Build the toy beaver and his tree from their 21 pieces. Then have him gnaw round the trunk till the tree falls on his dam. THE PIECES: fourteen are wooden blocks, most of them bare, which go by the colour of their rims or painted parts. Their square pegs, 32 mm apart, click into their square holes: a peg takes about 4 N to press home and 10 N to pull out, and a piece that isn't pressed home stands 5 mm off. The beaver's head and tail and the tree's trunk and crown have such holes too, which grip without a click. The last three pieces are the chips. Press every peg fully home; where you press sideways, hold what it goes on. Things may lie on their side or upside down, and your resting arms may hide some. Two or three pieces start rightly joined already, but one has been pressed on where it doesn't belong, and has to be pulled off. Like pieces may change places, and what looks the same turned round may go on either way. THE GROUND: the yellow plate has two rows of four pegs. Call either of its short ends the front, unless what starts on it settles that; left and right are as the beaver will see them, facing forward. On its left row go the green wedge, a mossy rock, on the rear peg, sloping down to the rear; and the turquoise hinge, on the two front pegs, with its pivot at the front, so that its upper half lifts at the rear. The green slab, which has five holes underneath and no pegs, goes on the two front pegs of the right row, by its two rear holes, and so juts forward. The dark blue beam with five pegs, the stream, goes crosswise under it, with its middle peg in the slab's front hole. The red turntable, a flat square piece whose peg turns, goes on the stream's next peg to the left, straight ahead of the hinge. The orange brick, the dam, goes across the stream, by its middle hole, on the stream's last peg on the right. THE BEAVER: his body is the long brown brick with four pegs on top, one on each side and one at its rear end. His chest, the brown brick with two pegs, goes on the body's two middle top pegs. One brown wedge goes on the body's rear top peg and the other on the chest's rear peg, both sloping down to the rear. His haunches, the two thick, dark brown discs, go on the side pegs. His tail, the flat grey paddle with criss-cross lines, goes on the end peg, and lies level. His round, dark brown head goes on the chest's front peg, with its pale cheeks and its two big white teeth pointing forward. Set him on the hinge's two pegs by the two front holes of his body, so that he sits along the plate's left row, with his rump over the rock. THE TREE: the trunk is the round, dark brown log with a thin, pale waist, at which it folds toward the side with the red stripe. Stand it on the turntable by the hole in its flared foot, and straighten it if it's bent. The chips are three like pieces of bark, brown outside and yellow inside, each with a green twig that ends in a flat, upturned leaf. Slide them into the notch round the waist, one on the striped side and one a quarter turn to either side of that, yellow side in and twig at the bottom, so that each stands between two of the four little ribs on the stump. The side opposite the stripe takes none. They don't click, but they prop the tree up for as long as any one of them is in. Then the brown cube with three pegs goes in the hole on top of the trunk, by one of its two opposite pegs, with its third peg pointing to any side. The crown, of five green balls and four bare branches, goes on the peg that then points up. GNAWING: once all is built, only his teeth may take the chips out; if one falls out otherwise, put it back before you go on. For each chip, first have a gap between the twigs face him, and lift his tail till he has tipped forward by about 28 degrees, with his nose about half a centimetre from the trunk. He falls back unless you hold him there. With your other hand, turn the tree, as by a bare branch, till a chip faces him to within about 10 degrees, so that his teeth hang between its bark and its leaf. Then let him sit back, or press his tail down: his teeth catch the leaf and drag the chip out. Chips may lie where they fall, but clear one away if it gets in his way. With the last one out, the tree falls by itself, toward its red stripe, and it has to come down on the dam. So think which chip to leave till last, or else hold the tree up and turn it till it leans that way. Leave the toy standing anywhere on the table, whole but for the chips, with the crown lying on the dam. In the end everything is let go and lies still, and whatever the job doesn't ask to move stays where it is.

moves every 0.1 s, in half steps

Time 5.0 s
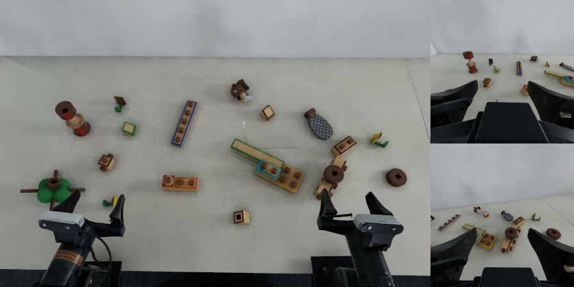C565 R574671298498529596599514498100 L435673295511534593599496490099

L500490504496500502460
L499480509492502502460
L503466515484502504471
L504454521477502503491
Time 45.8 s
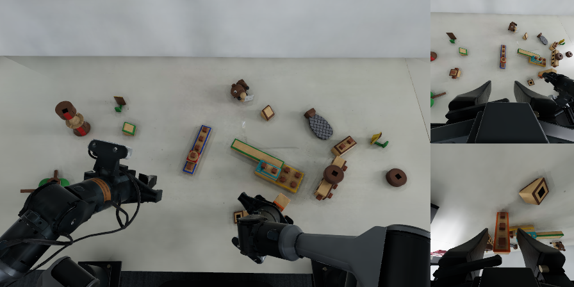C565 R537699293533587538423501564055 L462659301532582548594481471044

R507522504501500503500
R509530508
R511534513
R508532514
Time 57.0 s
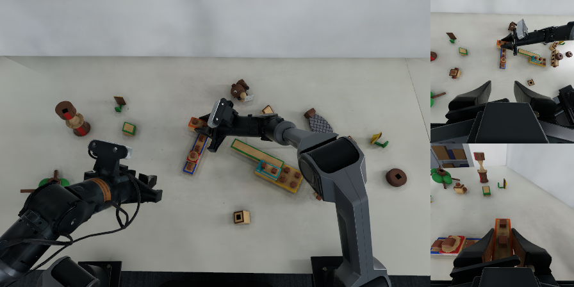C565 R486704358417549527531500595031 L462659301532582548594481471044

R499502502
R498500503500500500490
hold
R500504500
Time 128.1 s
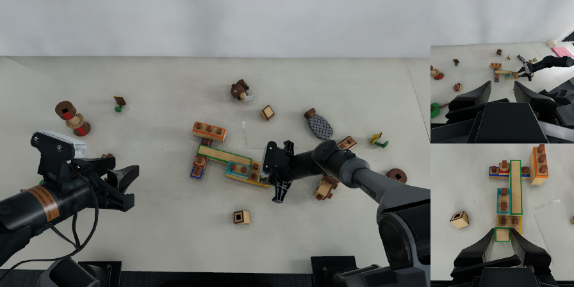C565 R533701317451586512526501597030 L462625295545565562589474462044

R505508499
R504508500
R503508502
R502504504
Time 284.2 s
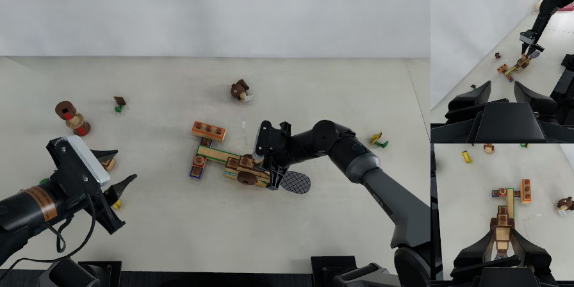C565 R526679320451586513526500597031 L461625295545564562563527427045

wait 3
R500504500
R500506500
R500506500
R500506500
R500508500
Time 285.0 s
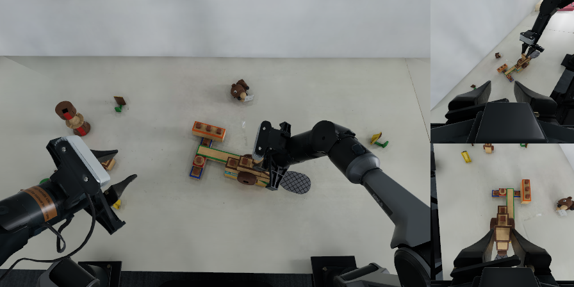C565 R526679320451586514526500596031 L461625295545564562563527427045

R500510500
R500510500
R500512500
R501514498497500498490
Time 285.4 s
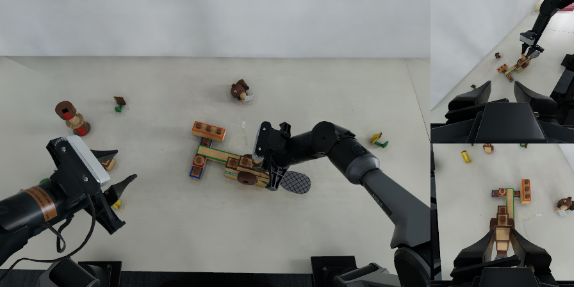C565 R526680320451586514526499596031 L461625295545564562563527427045

R503518499
R501514498
R501512498
R501510498
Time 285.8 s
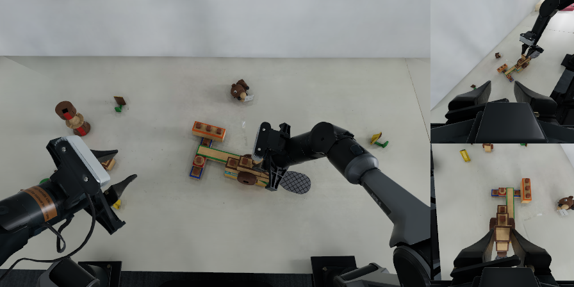C565 R526681320451586514527500596031 L461625295545564562563527427045

R501510498
R501508498
R501508498
R501508498
R501504498
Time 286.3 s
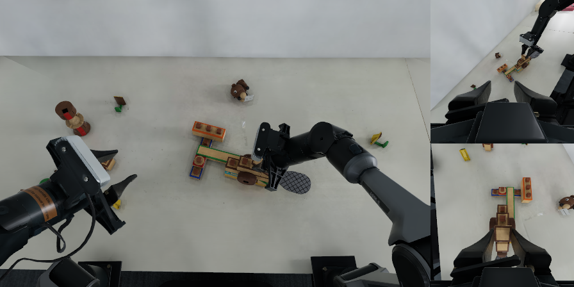C565 R526682320451586513527500596031 L461625295545564562563527427045

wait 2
R505510496497498498490
R508516491495498497490
R507520488493498496490
R508524486493498496490
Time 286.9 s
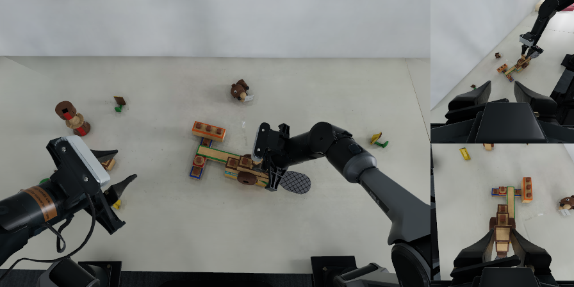C565 R526682320451586513526500597031 L461625295545564562563527427045

R509526484495500497490
R510526483498500499490
R509524484493498500490
R508522486488498500490
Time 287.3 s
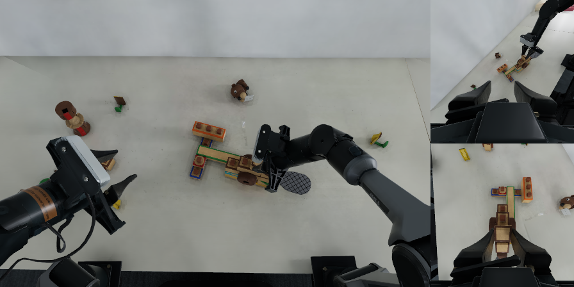C565 R526683320450586514527500596031 L461625295545564562563527427045

R506522485486496496490
R505522484484496491490
R505522484486496488490
R505522484492498486490
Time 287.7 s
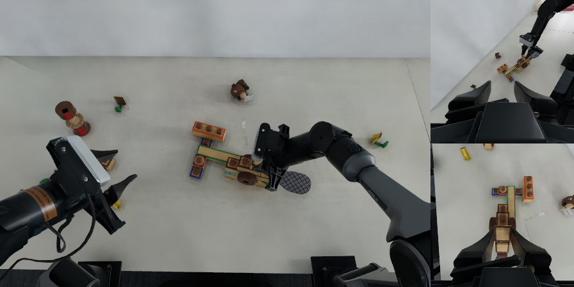C565 R526683320451587512526501597031 L461625295545564562563527427045

R506522485497498489490
R507524483501500494490
R508522486498500496490
R509518489493500500490
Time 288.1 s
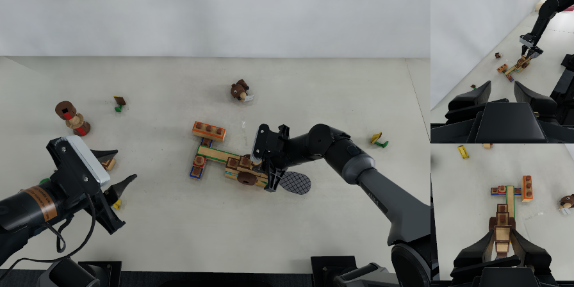C565 R526683320452587514527499596031 L461625295545564562563527427045

R509520489491498499490
R507520488492496498490
R503510495497498498490
R499502502500498500490
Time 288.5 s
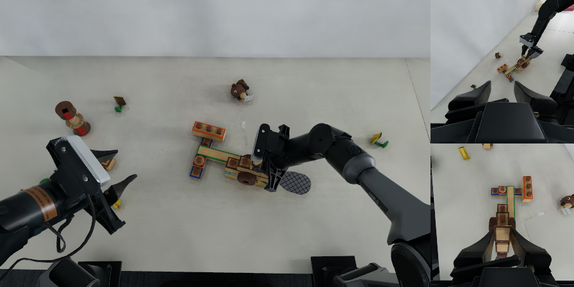C565 R526683320451586513527500596031 L461625295545564562563527427045

R501498503
R500496504
R500496504
R500496504
R500496504
R500496504
R500496504
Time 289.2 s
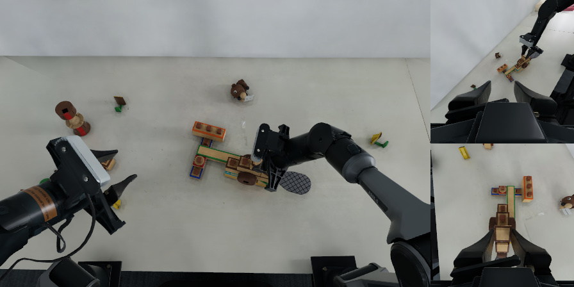C565 R526683320452587513526500597031 L461625295545564562563527427045

R500496504
R499496502
hold
hold
hold
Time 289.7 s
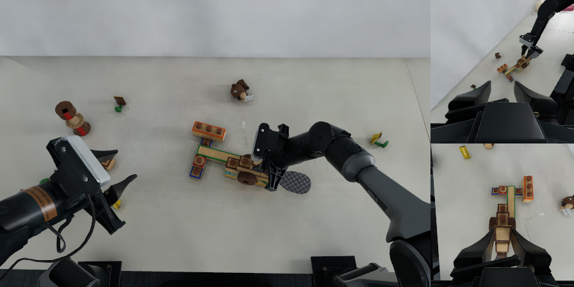C565 R526683320452587512526501597031 L461625295545564562563527427045

R499498502502502501515 L497504517496490500527
R499500502502502501515 L494510534494482499527
R507486500502500501513 L483522569488466497514
R516472496 L474528598484452495500
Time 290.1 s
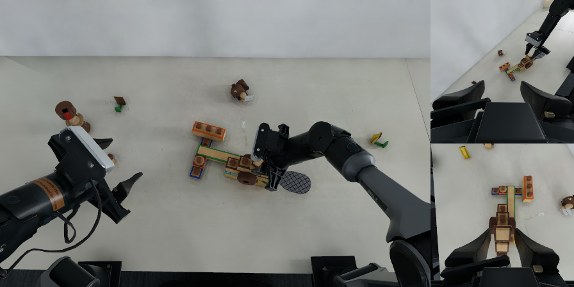C565 R526683320452587512526501597045 L460627301538567564571523433071

R532444488503504499500 L453542625481438493500
R545420478504506498500 L438548640480430491500
R553414452510522490500 L419554640481426489500
R554420430514536483500 L408560636484426488500
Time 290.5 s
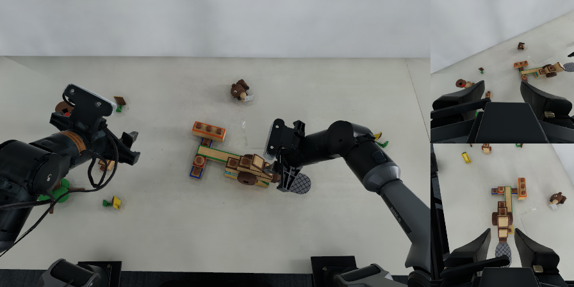C565 R533670316455587519533496594045 L450638322515575564592512463071

R552436426521548487500 L396568625485430489500
R550454429523550492500 L388568615487432490500
R542466448522544501500 L379574601488434489500
R531468470526538508500 L374578591490436490500
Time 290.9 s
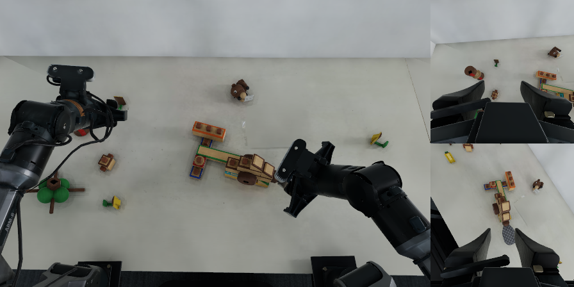C565 R540662304467586538555484582045 L432652340495582557600505500071

R521476484522528510500 L368584576492438491500
R514482492519520511500 L364586567492440491500
R508488498512510507500 L370586554493446492500
R503494499509504505500 L376584544495450493500
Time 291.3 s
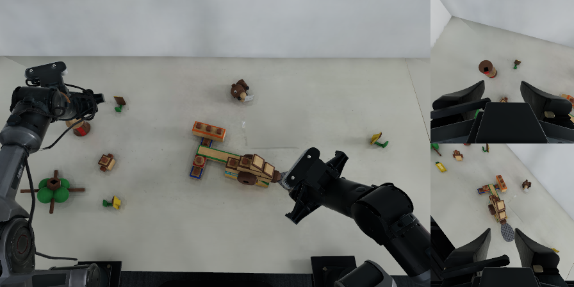C565 R543659302468582548564481574045 L411668349482586547594502533071

R500496500505500503500 L397576535499460495500
R499498502506500501500 L414566529500470496500
R499498502506500501500 L443548527502482497500
L466534527503492499500
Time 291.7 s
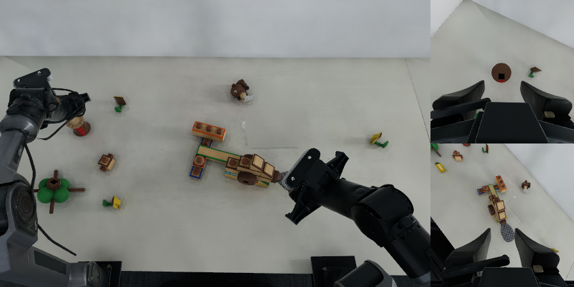C565 R543659302468581549564480574045 L398680353477588542588500548071

L482516520
L489504515
L492498509
L493496508
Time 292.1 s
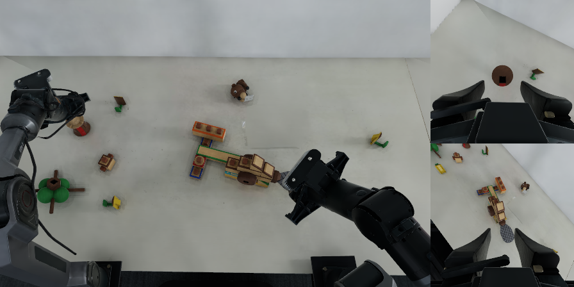C565 R543659303468580550564480574045 L397682354477588542588500548071

L495496509
L493496508
L496498507
L497498505
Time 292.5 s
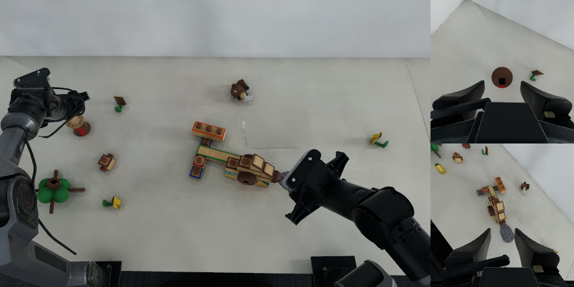C565 R543659303468580550564479574045 L397681355477587543588500548071

hold
hold
hold
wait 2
L495510504
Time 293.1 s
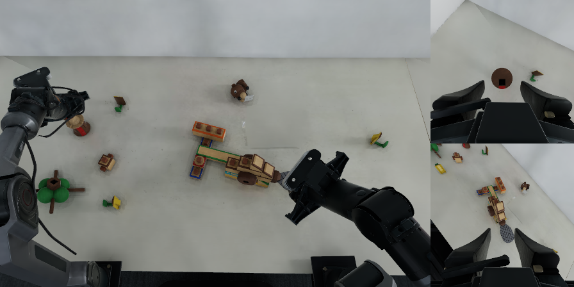C565 R543659303468580550564479574045 L397681355477587543588500548071

L491520508500498500500
L489528512
L488532516
L490530517
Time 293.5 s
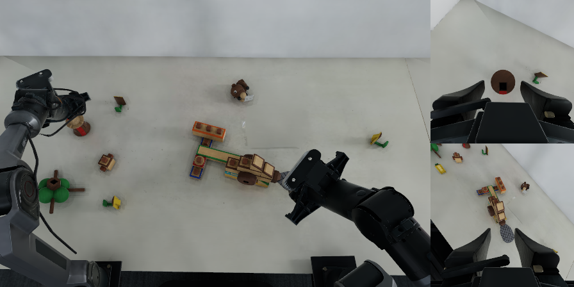C565 R543659303468580550564479574045 L395686357476587542587500549071

L490528517
L492520514
L494514510
L496508507
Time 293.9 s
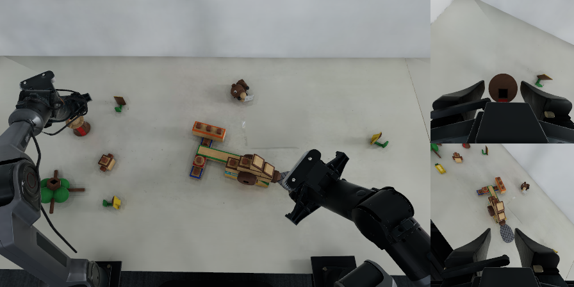C565 R543659303468580550564479574045 L394690359476587542587500549071

L498502503
hold
hold
L497498501502500501460
